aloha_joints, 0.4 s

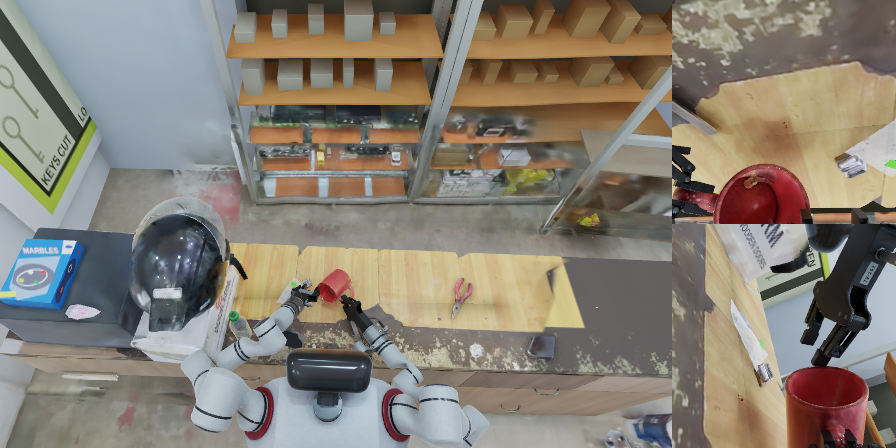R joints -3 109 -133 -81 -167 22 115, 393 -39 83, 79 61 -10, 28 -20 94, 10. L joints 155 108 -59 118 172 75 -45, 422 74 99, 69 -28 -67, 29 95 -10, 36. Camera -138 -9 1342, 55 0 -83, 2 -100 1
[2.708, 1.881, -1.036, 2.052, 3.000, 1.309, -0.787, 0.57, -0.058, 1.899, -2.325, -1.418, -2.908, 0.385, 2.001, 0.15]

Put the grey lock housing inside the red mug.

[2.596, 1.880, -1.095, 2.006, 2.953, 1.439, -0.895, 0.71, -0.058, 1.899, -2.325, -1.418, -2.908, 0.385, 2.001, 0.00]
